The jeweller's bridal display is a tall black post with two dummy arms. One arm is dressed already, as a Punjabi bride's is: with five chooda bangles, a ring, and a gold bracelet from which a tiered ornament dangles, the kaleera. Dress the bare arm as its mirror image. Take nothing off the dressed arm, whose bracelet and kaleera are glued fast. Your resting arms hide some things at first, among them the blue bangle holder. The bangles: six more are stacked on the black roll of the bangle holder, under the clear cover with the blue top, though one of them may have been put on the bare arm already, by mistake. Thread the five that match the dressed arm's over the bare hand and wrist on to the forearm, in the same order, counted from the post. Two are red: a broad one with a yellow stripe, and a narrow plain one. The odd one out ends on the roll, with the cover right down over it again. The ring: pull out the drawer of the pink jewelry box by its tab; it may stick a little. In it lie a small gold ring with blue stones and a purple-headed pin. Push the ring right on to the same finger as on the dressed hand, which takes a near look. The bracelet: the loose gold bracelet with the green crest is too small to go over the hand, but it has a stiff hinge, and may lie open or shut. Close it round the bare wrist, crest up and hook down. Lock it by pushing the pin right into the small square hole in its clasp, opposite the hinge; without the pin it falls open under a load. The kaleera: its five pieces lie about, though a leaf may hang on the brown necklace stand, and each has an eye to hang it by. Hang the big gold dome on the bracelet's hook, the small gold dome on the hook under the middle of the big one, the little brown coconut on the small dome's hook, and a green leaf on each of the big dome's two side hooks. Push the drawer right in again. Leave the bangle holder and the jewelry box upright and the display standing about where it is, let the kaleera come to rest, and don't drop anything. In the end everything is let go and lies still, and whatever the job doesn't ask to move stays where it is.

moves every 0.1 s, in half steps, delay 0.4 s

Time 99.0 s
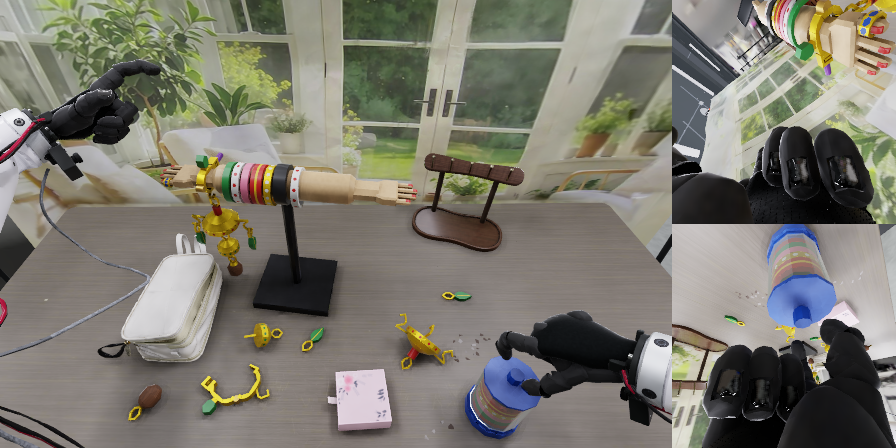C543 R564628310451586486528500404035e610565208 L422559383599495485515503599093e396570279

R499514502
R500516500
R502514501
R502508501500502500493
R499502502500502500493
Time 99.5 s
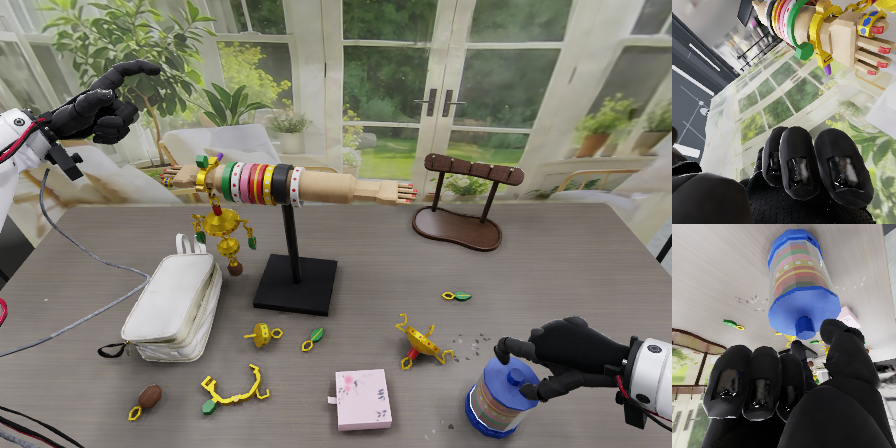C543 R564632310451586486529500404035e610565209 L422559383599495485515503599093e396570279

R499500502500500500487
R498498499500500500487
R500498500500500500487
R500500500500500500490
R499500502500500500493
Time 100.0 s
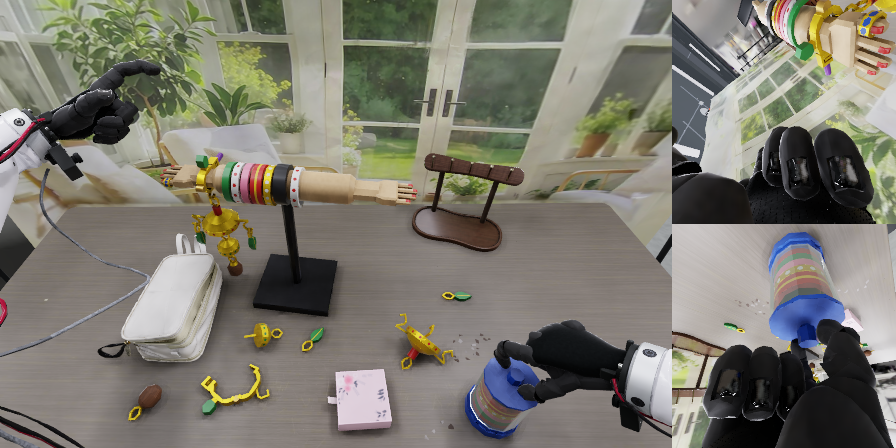C543 R564634310451586486528500404024e610566210 L422559383599495485515503599093e396570279

R500500500500500500493
hold
hold
hold
hold
